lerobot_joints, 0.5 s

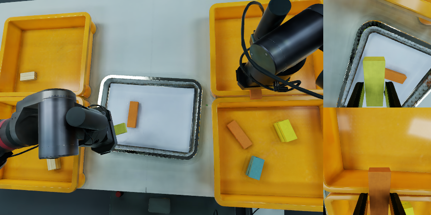R joints -47 -76 45 -97 -73 69 -60, 329 -360 107, -1 -1 -100, 6 -100 1, 28. L joints -47 29 -55 -123 35 109 -99, 188 51 109, 0 0 -100, 96 29 0, 28. Camera 154 -198 720, 17 16 -97, 3 -99 -15
{"right_j1.pos": -46.6, "right_j2.pos": -76.2, "right_j3.pos": 44.9, "right_j4.pos": -97.3, "right_j5.pos": -72.5, "right_j6.pos": 69.0, "right_j7.pos": -59.8, "right_grip.pos": 52, "left_j1.pos": -47.3, "left_j2.pos": 28.9, "left_j3.pos": -55.1, "left_j4.pos": -123.4, "left_j5.pos": 35.1, "left_j6.pos": 108.7, "left_j7.pos": -98.6, "left_grip.pos": 52}

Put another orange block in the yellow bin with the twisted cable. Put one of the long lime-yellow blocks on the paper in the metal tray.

{"right_j1.pos": -55.4, "right_j2.pos": -59.3, "right_j3.pos": 45.8, "right_j4.pos": -66.8, "right_j5.pos": -70.7, "right_j6.pos": 68.1, "right_j7.pos": -59.6, "right_grip.pos": 0, "left_j1.pos": -60.5, "left_j2.pos": 13.1, "left_j3.pos": -69.2, "left_j4.pos": -97.0, "left_j5.pos": 36.1, "left_j6.pos": 95.4, "left_j7.pos": -86.9, "left_grip.pos": 0}
